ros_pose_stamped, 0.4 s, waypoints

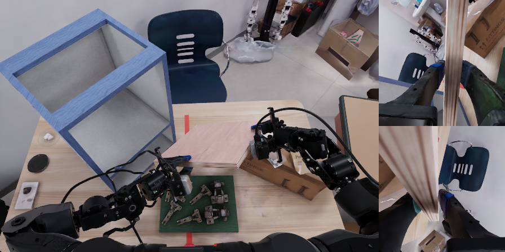R 375 -200 269, 58 49 -65, 62 25 74, 17. L 276 -1 283, 62 -74 -26, -62 -26 -74, 16. Camera -2 1 925, 52 0 -85, -2 -100 -1
right_pose: {position: {x: 0.3754, y: -0.2001, z: 0.2694}, orientation: {x: 0.469, y: 0.779, z: 0.395, w: 0.134}}
right_gripper: {position: 0.0168}
left_pose: {position: {x: 0.2758, y: -0.0008, z: 0.2825}, orientation: {x: 0.513, y: -0.607, z: 0.607, w: 0.001}}
left_gripper: {position: 0.0165}

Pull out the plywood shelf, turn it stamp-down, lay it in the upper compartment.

right_pose: {position: {x: 0.3645, y: -0.1673, z: 0.2649}, orientation: {x: 0.371, y: 0.830, z: 0.319, w: 0.269}}
right_gripper: {position: 0.0000}
left_pose: {position: {x: 0.2554, y: 0.0152, z: 0.1962}, orientation: {x: 0.466, y: -0.486, z: 0.740, w: 0.004}}
left_gripper: {position: 0.0000}
